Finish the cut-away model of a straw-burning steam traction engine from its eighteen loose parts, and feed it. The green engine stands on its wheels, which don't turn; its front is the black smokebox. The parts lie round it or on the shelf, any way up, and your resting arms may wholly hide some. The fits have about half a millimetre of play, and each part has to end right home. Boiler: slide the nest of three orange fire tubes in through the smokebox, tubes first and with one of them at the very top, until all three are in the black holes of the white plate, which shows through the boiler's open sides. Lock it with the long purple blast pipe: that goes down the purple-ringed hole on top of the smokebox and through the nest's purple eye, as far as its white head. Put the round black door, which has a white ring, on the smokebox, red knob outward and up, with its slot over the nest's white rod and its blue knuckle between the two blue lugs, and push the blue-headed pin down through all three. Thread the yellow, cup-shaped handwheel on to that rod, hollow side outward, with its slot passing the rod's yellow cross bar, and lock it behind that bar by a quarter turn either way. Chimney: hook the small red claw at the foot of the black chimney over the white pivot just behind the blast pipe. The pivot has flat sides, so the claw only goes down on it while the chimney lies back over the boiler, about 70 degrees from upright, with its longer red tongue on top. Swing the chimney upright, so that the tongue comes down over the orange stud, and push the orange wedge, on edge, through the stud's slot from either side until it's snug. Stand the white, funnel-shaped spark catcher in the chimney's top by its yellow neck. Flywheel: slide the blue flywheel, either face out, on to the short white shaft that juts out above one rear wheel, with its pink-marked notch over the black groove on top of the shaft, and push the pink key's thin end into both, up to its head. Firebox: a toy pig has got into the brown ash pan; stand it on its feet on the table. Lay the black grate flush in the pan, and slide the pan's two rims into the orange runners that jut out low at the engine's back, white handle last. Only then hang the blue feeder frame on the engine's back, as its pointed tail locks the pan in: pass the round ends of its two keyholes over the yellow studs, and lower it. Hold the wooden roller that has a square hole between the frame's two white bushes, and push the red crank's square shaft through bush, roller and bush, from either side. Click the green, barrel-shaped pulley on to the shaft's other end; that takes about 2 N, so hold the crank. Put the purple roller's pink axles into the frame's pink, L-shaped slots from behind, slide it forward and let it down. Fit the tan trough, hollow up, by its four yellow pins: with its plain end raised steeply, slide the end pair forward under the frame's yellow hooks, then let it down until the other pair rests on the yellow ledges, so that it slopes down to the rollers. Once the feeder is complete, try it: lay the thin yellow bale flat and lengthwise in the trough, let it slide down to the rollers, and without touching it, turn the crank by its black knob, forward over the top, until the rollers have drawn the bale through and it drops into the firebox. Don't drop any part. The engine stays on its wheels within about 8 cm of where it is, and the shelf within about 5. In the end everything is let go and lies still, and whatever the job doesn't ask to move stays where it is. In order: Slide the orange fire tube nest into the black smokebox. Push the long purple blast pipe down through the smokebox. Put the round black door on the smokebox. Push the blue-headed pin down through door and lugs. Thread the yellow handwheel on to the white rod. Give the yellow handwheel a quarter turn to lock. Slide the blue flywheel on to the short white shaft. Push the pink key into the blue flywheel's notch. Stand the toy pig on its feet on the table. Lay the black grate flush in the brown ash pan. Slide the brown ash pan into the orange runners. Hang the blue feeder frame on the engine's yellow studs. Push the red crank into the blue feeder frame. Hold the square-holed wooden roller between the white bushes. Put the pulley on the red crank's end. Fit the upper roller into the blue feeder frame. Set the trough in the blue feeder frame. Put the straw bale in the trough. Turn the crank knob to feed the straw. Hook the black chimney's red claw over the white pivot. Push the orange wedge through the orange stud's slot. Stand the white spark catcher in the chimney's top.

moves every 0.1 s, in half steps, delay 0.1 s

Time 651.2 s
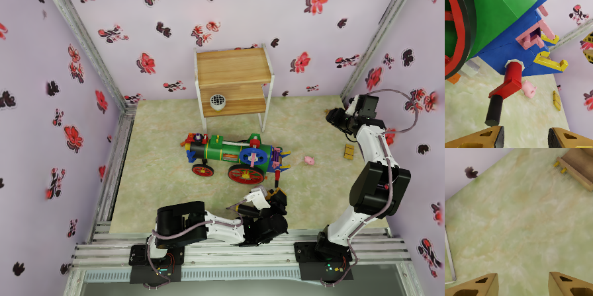C558 R613696410493568573587540472031 L547705335537520591564424491030

R549542571543470459500
R543544570543468459500
R541548566543468459500
R541550562544468460500
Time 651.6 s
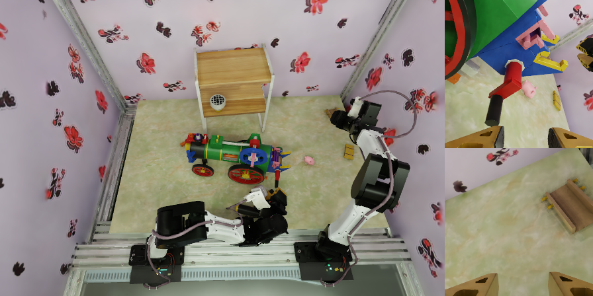C558 R622702417495557582595527487031 L547705335537520591564424491030

R538558552539470463500
R534566545532474467500
R521560536528476472500
R513552530524480477500
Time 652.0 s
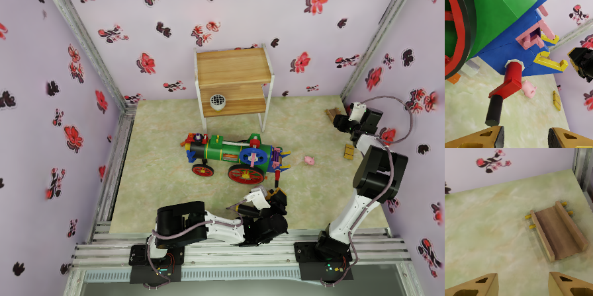C558 R629711422495549587599515498031 L547705335537520591564424491030

R507542524521482481500
R506538522520484483500
R505540520520484486500
R504542519518486487500
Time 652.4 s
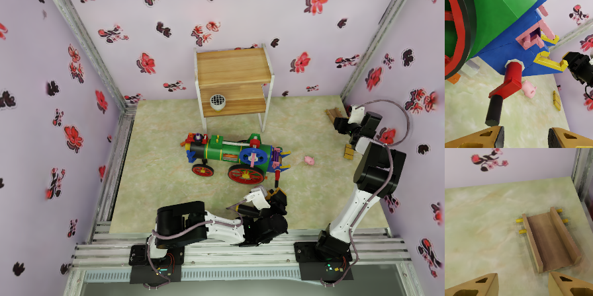C558 R632716425494544589600508503031 L547705335537520591564424491030

R503542517516486488500
R502538515516488488500
R502536515516488488500
R501534513514490489500
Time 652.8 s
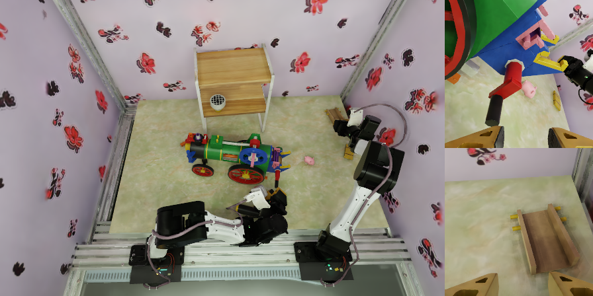C558 R634721426493542590600505506031 L547705335537520591564424491030

R498530513514490492500
R496528509512492493500
R496528509510492494500
R495530508509492495500
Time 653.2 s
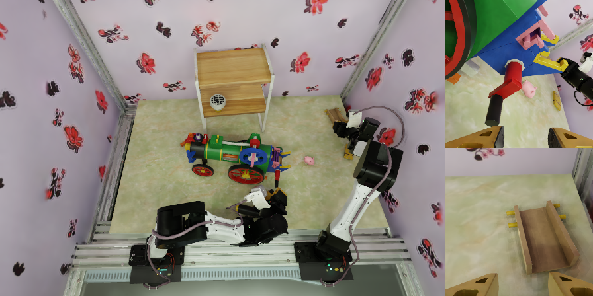C558 R634723427492541591600503507031 L547705335537520591564424491030

R494534506507492496500
R494532506507492496500
R495524508510494497500
R495518508510494497500
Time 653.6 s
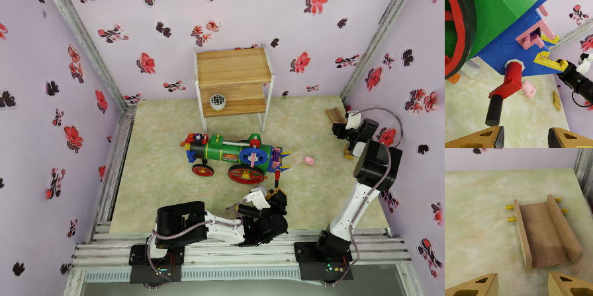C558 R634726427492542590600503508031 L547705335537520591564424491030

R495514508510494497500
R494516506510494497500
R494516506510494497500
R496514505507494496500
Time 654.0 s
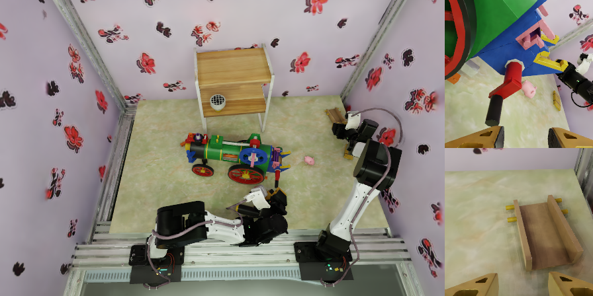C558 R634727427491541591600503508031 L547705335537520591564424491030

R497506502507496496500
R497496502507496496500
R498494501505498497500
hold
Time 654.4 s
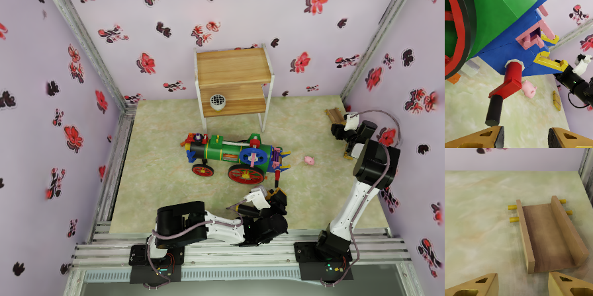C558 R634727428490537592599500511031 L547705335537520591564424491030

R500506496
R500508496
R499506498
R499504498
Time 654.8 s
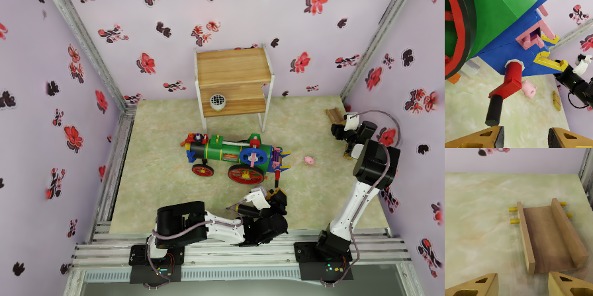C558 R634727428490537592599500511031 L547705335537520591564424491030

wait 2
R497512523
R493522544
R494518545
R495500535
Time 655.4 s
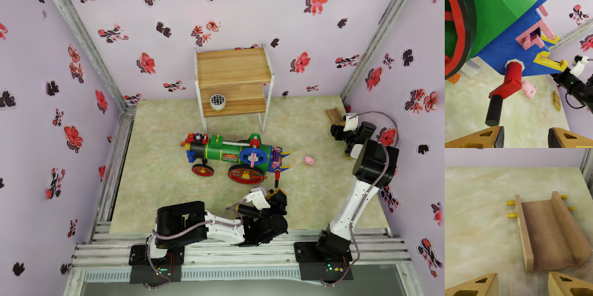C558 R634732430489539592599501511031 L547705335537520591564424491030

R494484525
R497476523
R501478521
R501478521
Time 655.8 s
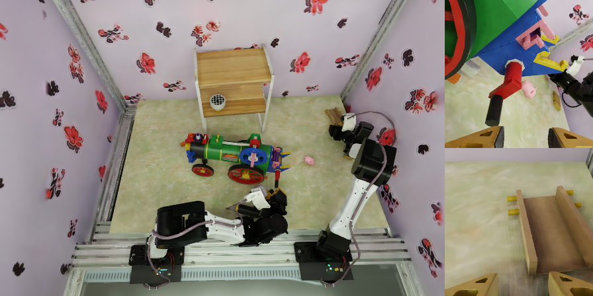C558 R634732431489539592599501512031 L547705335537520591564424491030

R498482517
R498496520
R497508523
R498516529
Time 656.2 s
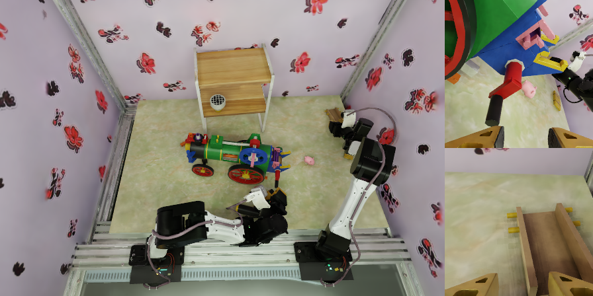C558 R633729435490537592599499512031 L547705335537520591564424491030

R497526530
R497528527496502505500
R497524523
R499520519
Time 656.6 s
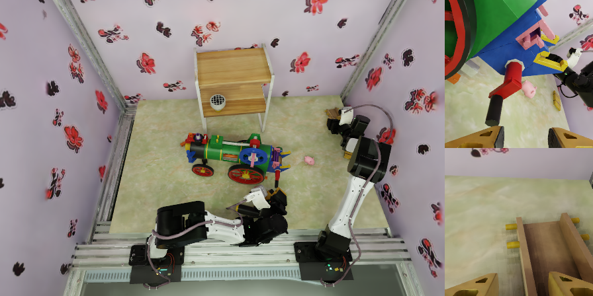C558 R632732440490537592599499512031 L547705335537520591564424491030

R500514512
R502514511
R500514512
R499516514
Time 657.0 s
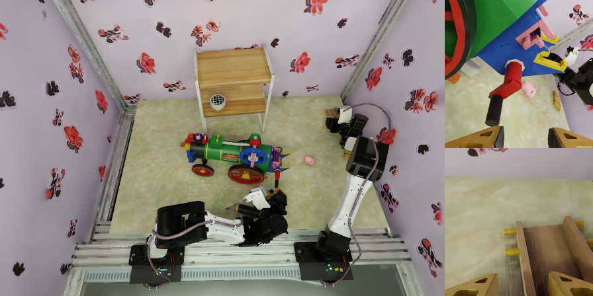C558 R632732442490537592599499511031 L547705335537520591564424491030

R497518515
R498516508
R499514503
R502512499
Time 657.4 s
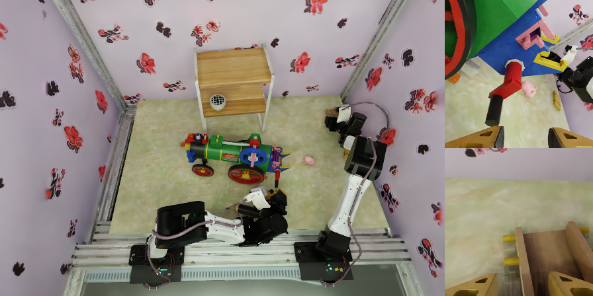C558 R632733444490537592599500511031 L547705335537520591564424491030

R502510499
R502508499
R502508499
R502506499
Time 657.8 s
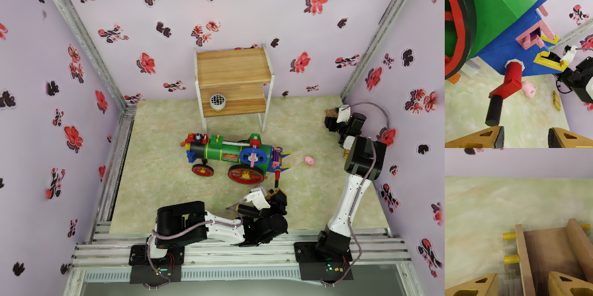C558 R632734444490538592599500511031 L547705335537520591564424491030

hold
hold
hold
R503498501500500500469
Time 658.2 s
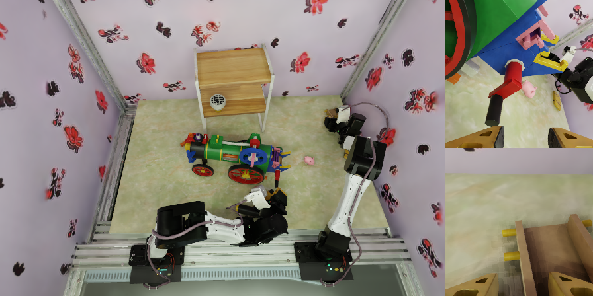C558 R632735444490538592599501511031 L547705335537520591564424491030

R503498501500500500469
R500498500500500500488
R499504498
hold
